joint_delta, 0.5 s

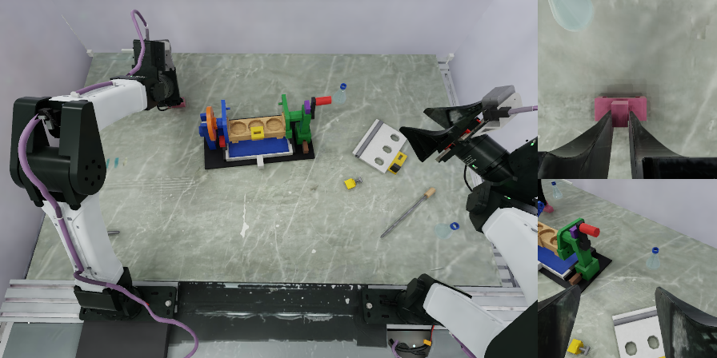R joints -24 70 29 39 -63 -1, 338 -292 232, 78 63 0, 63 -78 0, 68. L joints -5 125 85 -7 -9 -8, 541 280 40, 69 10 -71, 13 -99 -1, 14. Camera 1 -1 720, 39 1 -92, 1 -100 0

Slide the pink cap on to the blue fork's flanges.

R500500500500500500501 L519442574322567602486
